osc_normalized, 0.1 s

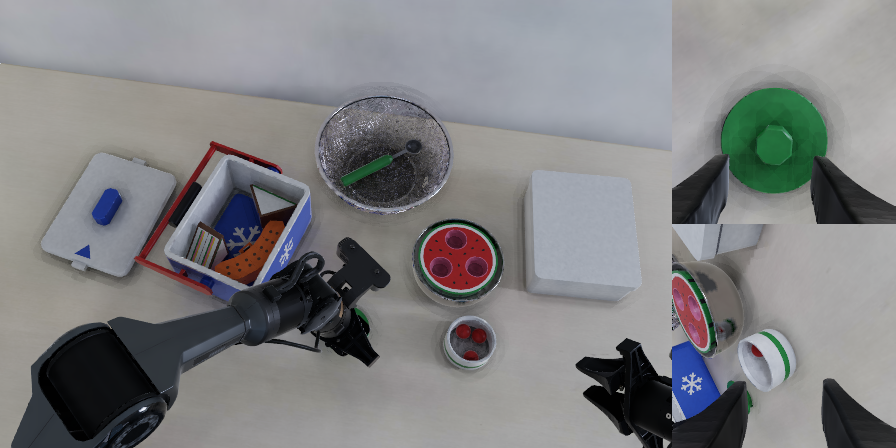R 277 -291 112, 46 57 -68, -56 -41 -72, 40. L 317 42 58, 22 -15 -96, -60 -80 -1, 45. Camera 8 -3 963, 45 7 -89, 16 -99 0

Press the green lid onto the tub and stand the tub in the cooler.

[0.000, 0.000, 0.000, 0.000, 0.000, 0.000, 0.20, 0.004, -0.004, -0.020, 0.000, 0.000, 0.000, 0.09]
